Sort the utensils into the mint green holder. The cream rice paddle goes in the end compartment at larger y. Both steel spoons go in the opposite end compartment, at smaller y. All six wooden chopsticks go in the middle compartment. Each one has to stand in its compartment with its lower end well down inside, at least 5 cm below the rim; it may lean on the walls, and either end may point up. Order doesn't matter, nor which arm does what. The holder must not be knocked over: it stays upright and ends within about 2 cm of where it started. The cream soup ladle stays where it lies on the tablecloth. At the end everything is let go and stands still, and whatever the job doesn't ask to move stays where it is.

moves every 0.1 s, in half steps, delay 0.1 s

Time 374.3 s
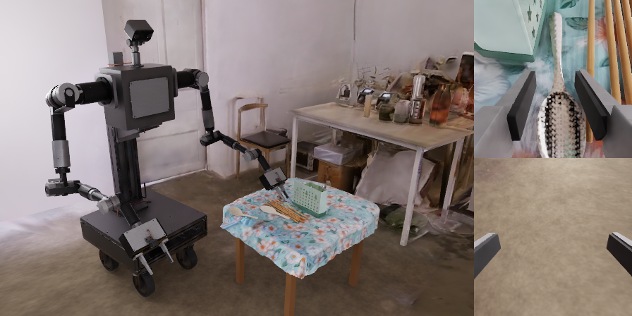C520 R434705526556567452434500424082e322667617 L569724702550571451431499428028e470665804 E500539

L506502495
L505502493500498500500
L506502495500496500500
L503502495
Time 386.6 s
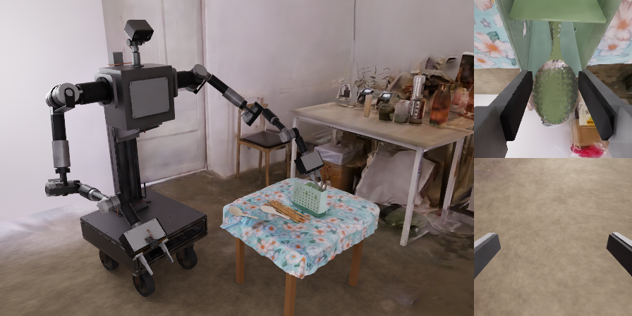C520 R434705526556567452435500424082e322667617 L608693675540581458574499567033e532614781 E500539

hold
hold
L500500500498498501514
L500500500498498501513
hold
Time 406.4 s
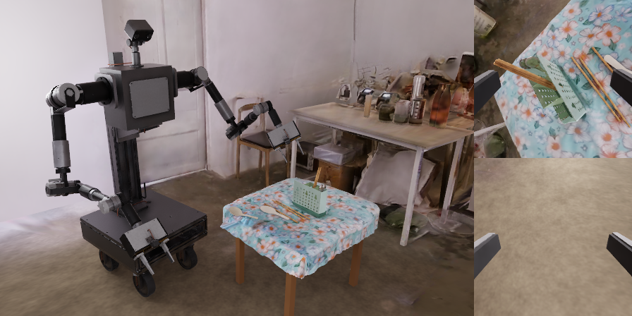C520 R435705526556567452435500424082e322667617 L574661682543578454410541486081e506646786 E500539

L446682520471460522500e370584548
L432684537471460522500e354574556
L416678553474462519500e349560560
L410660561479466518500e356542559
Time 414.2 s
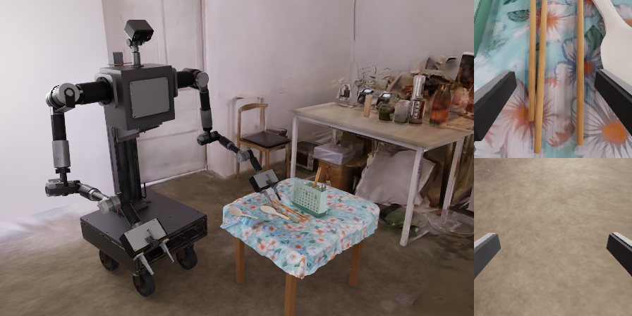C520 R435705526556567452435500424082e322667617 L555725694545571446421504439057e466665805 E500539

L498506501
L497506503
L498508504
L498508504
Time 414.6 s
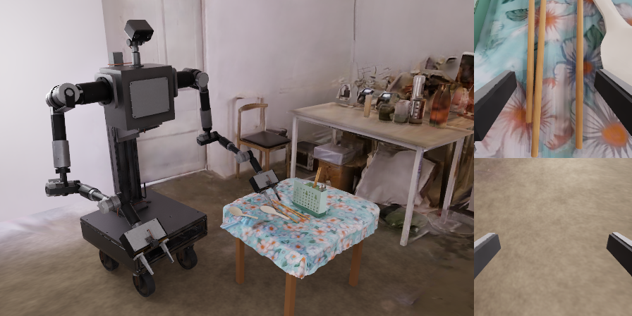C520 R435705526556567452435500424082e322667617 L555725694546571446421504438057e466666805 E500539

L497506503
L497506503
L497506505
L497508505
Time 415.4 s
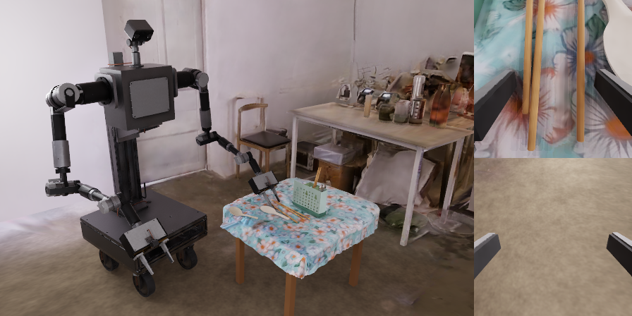C520 R435705526556567452435500424082e322667617 L554728695546571446421504438057e464666806 E500539

L497508505
L495508504
L500500500
L500500500
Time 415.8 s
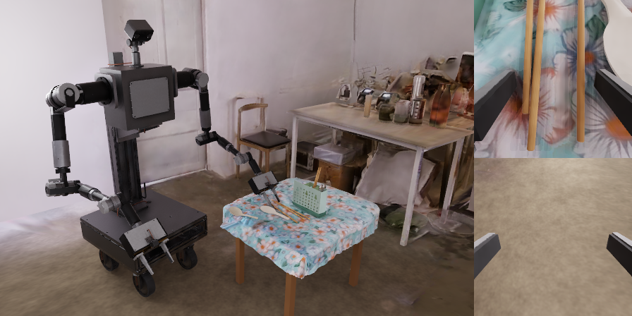C520 R435705526556567452435500424082e322667617 L554728695546570445422504438057e464666806 E500539

L498500501
L498498501
hold
L498504504500500500475
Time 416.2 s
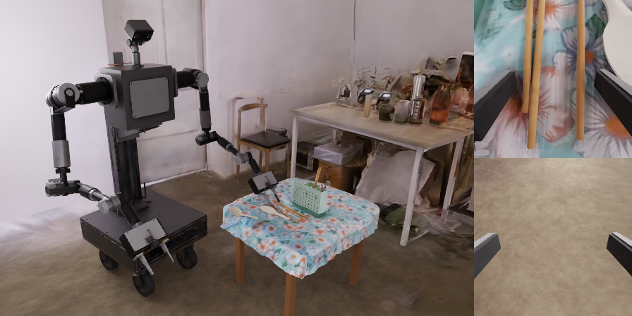C520 R435705526556567452435500424082e322667617 L554728695546570446422504438057e464666806 E500539

L498506504500500500475
L498506504500500500468
L498504504500500500474
L499504508502500499492
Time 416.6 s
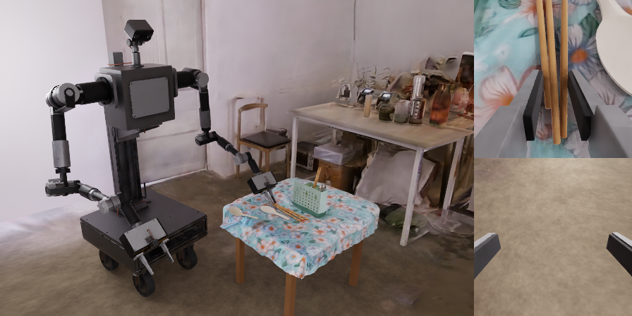C520 R435705526556567452435500424082e322667617 L552728695545570445421502438015e463666806 E500539

L497498503
hold
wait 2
L504454499
L507406499
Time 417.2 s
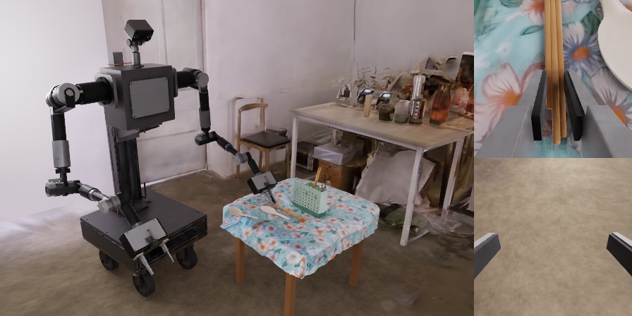C520 R435705526556567452435500424082e322667617 L552727696545571446421503438012e464666807 E500539

L518386493508512491500
L528388492515524484500
L538390489518528482500
L542392488520528480500
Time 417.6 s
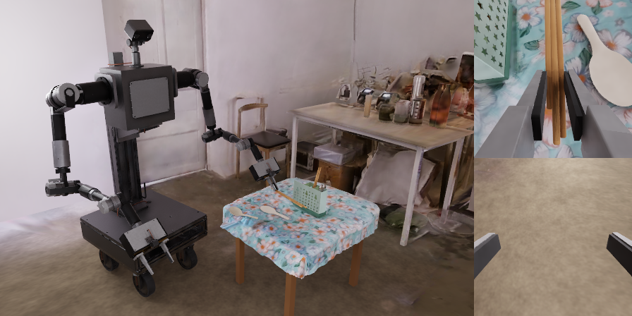C520 R435705526556567452435500424082e322667617 L556706696544573447416514448012e476661811 E500539

L548392485518528482500
L552394484518528482500
L558394485518528482500
L559396486518528482500
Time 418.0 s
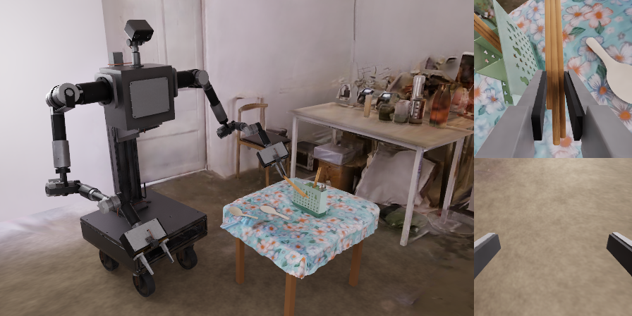C520 R435705526556567452435500424082e322667617 L565684693542575449410531471012e498649811 E500539

L564396485517528480500
L565400484518528482500
L567402483517526483500
L568400481517528483500
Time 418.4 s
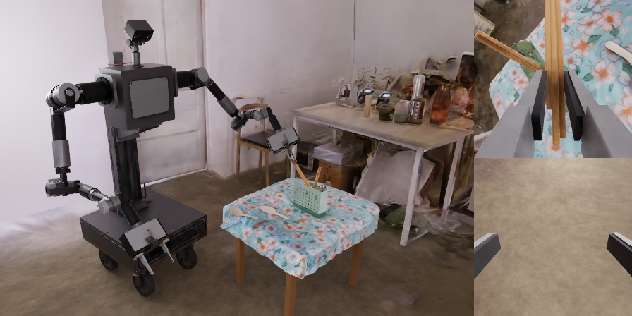C520 R435705526556567452435500424082e322667617 L577664690541577450411545496012e517632807 E500539

L569402483517528483500
L572402483517528483500
L572406480517528483500
L572406480517528483500
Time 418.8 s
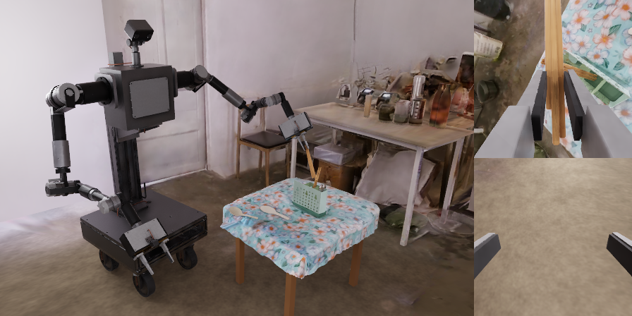C520 R435705526556567452435500424082e322667617 L592645687539578452419554522012e529616801 E500539

L542442488527552469500
L513478494535574455500
L499498498541580452500
L501502504542580451500
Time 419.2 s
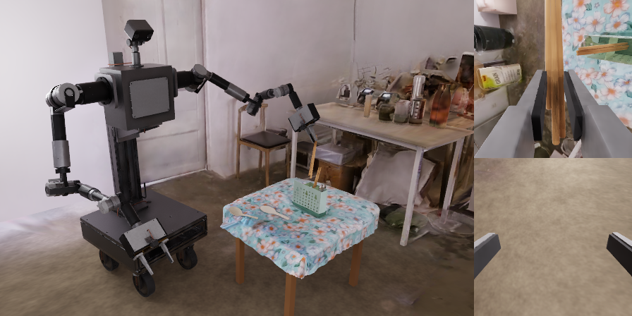C520 R434706526556567452435500424082e322667617 L599637684539579453455561566012e535603798 E500539

L501496502539580451500
L501500502541578452500
L501498502541578452500
L501496502539580451500
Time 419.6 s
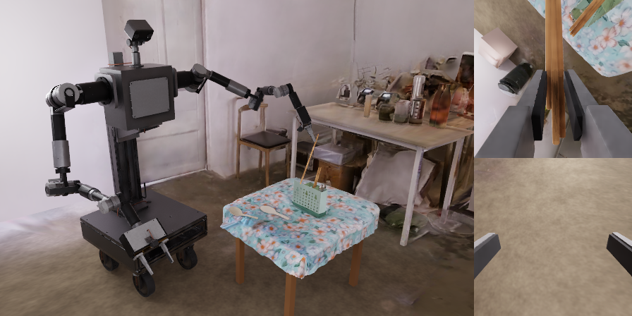C520 R434706526556567452435500424082e322667617 L599636684539579453527539588012e537595800 E500539

L503498503539580451500
L501500502541580452500
L500498500523544475500
L503496500503506495500e499504498
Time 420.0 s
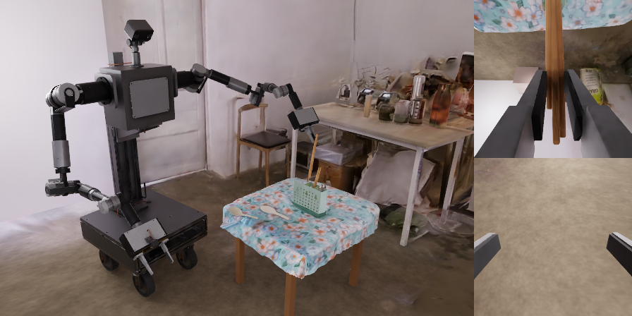C520 R434706526556567452435500424082e322667617 L599636684539579453578498562012e539590802 E500539

Le499510498
hold
hold
hold
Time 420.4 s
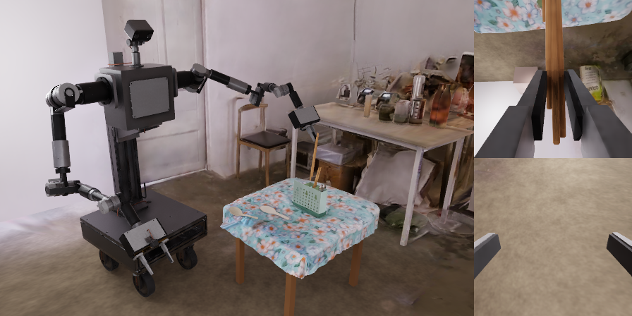C520 R434706526556567452435500424082e322667617 L600635685540579453579497562012e538591803 E500539

L502544499e496520498
L500642497498498501500e484564500
L485718505e474594504
L475688511e475580505
L482590510e487538503
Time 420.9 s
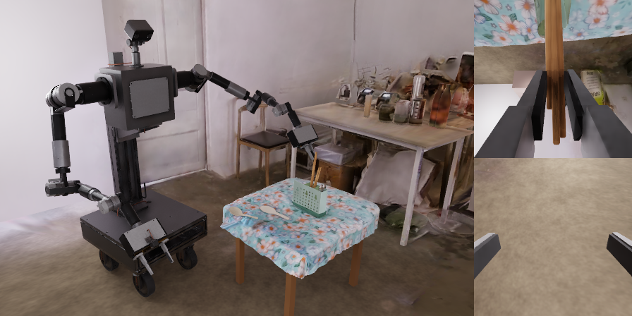C520 R434706526556567452435500424082e322667617 L599665685540579453578498562012e536601803 E500539

L495520504
hold
hold
hold
L500500500500500500525
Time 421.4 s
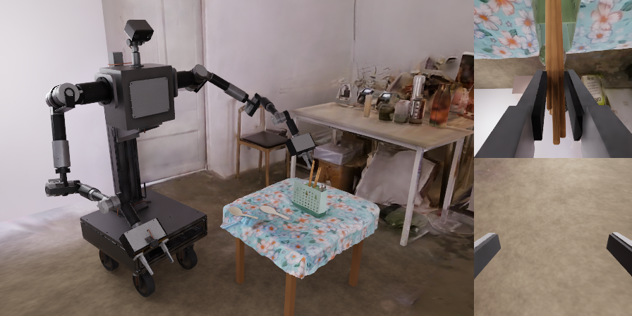C520 R434706526556567452435500424082e322667617 L598671686540579453578498562012e534605803 E500539

L500500500500500500525
L500500500500500500506
hold
hold
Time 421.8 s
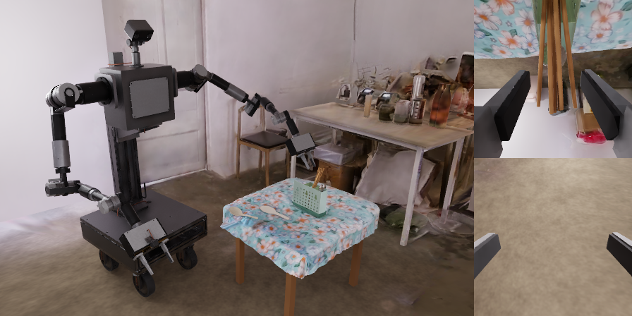C520 R434706526556567452435500424082e322667617 L598671686540579453578498562036e534605804 E500539

hold
L478466527
L458432552
L438422532494488508500
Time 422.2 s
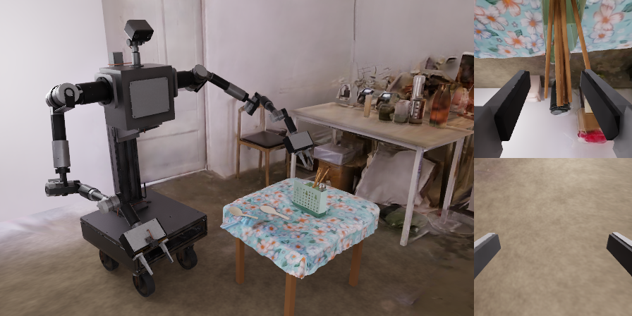C520 R434706526556567452435500424082e322667617 L594666688539579453579498562036e534604806 E500539

L421426500487474516500
L450458490472448532505e487534498
L489490496461424547505e482556492
L497504500459418551500
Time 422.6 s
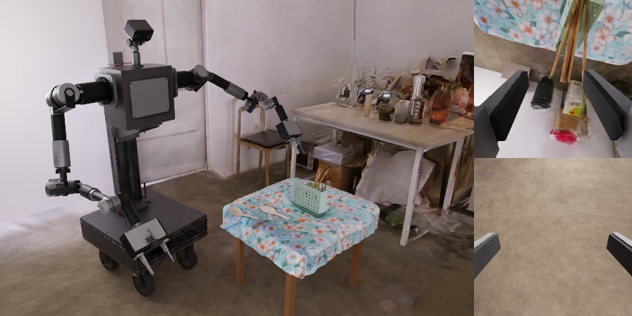C520 R435706526556567452435500424082e322667617 L583654691539579453553522582040e532604812 E500539

L497500497458418549500
L499502498458418549500
L499502498459418551500
L497502497459418551500
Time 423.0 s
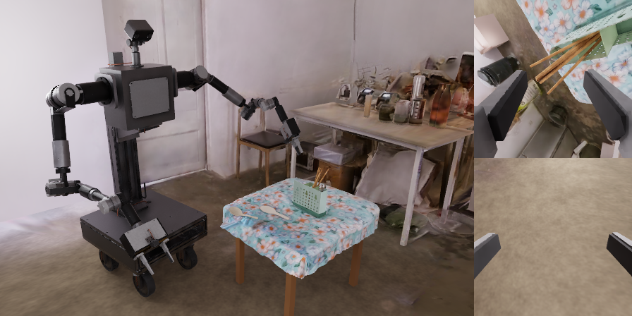C520 R435706526556567452435500424082e322667617 L583654691540579453481557580041e527616808 E500539

L497502497458418549500
L497502497456418550500
L497502497456418550500
L497502497458418549500
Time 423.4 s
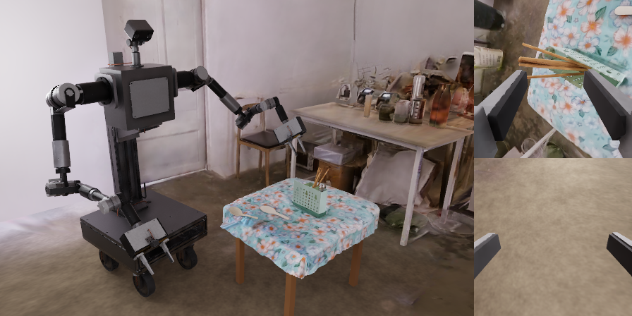C520 R435706526556567452435500424082e322667617 L583655691540579453422556528041e521630801 E500539

L497502497458418549500
L497500497475454529500
L497500497494492508500
hold
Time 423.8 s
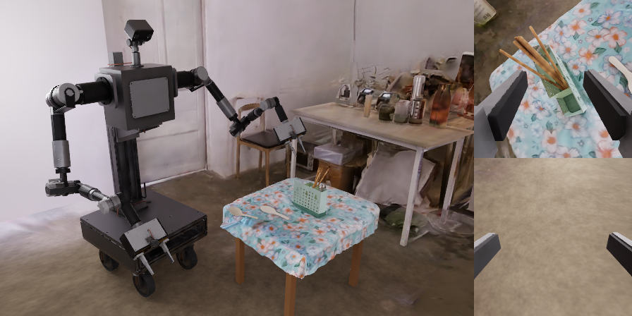C520 R435706526556567452435500424082e322667617 L582654690539579452408533478041e513639792 E500539

hold
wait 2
L500508497500496500500e495506497
L505528488496488501500e482518489
L509554479488480505500e466534479
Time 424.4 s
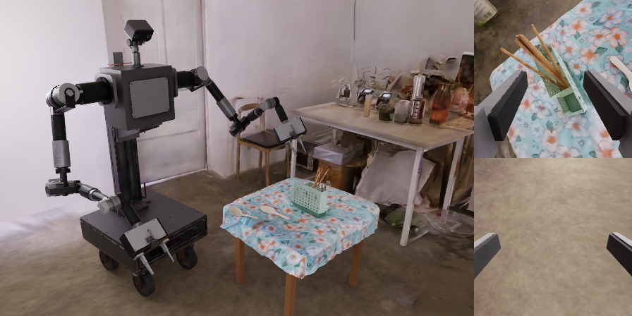C520 R435706526556567452435500424082e322667617 L583655690541578453409533476041e512641791 E500539

L502584472487472509500e447550472
L497606469485464510500e431558462
L486622465482462510500e415564459
L469636463481462511500e401564458
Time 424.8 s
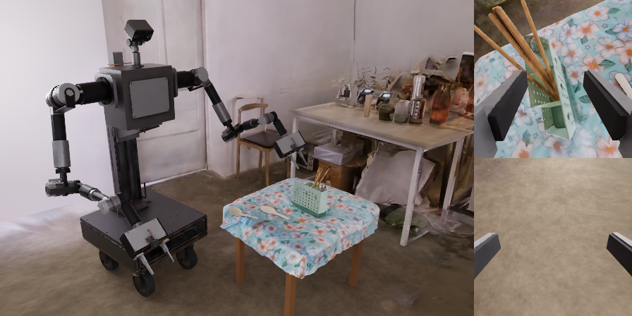C520 R435706526556567452435500424082e322667617 L585673684548575455416525452041e501651785 E500539

L450642463481464511500e393560457
L433640462482466510500e388552459
L419632461485472510500e388542461
L411618460485478510500e394532465
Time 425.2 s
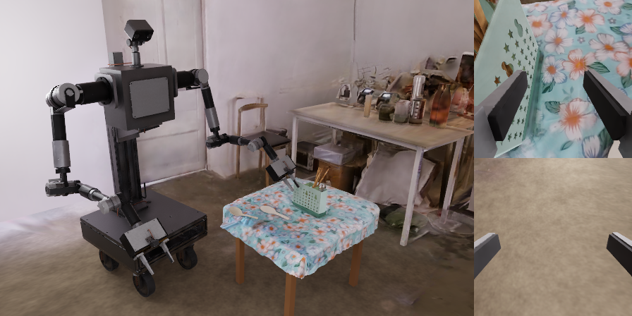C520 R435706526556567452435500424082e322667617 L575701676555572458431511428041e479662777 E500539

L409602464487482509500e402524471
L415582468488488508500e417516476
L433558473490492506500e438510482
L459534485495494504500e464504489
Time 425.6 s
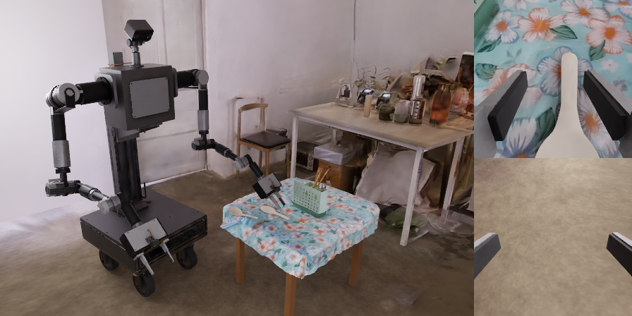C520 R435706526556567452435500424082e322667617 L558720668557571457440500420041e461667771 E500539

L482514494e485502495
L496504498
hold
hold
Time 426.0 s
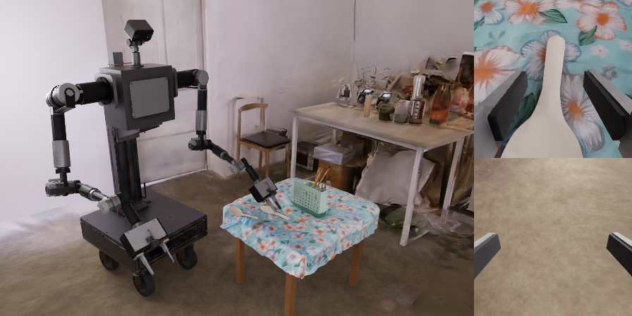C520 R435706526556567452435500424082e322667617 L555723667557571458442498419041e457668769 E500539

hold
L500504500500502500495
L500506500500502500495
L503508500
L503508500e519500513
L504508502e523500515
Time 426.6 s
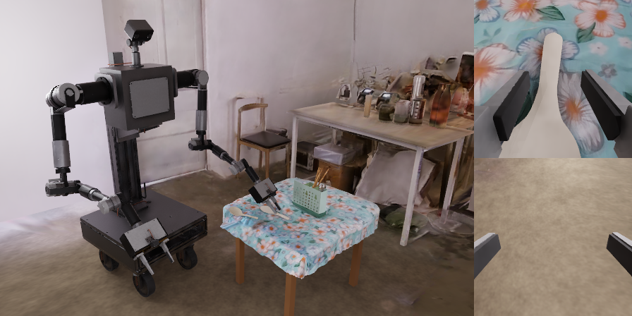C520 R435706526556567452435500424082e322667617 L554725667556571457441498419037e457668770 E500539

L504508502502502499500
L503506500
L503506500502502499500
L503504500
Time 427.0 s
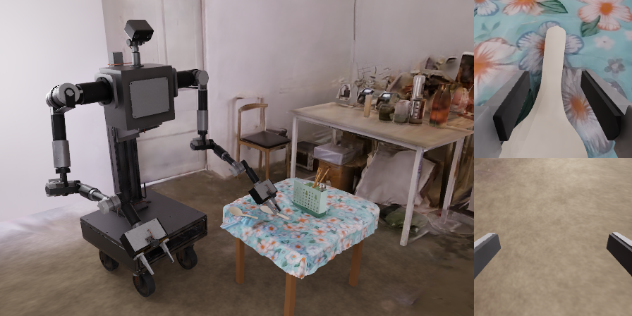C520 R435706526556567452435500424082e322667617 L555727667556571457441499420037e460667772 E500539

L498506501
L497506503
L495506504e509500511
L497506503e509500511
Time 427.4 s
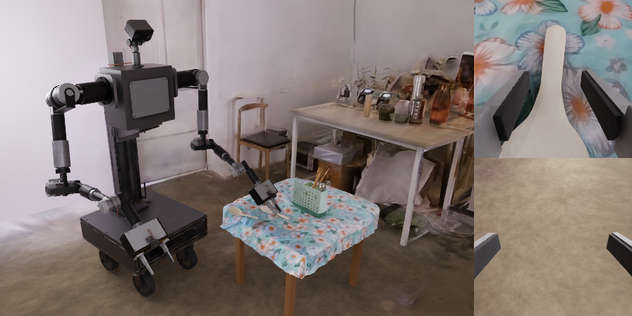C520 R435706526556567452435500424082e322667617 L555727667556571457440499420037e460667772 E500539

L498508504
L498506504
L497506503
L497506503
